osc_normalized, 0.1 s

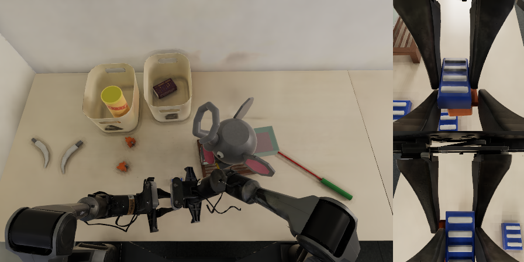R 163 72 98, -7 59 -81, 99 13 1, 25. L 156 96 84, 14 -83 -54, -99 -16 -1, 33. Camera 21 8 915, 42 1 -91, 0 -100 -1

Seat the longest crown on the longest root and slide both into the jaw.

[-0.001, -0.006, 0.004, 0.003, 0.002, 0.005, 0.63, 0.003, -0.004, 0.004, 0.003, -0.001, 0.003, 0.53]
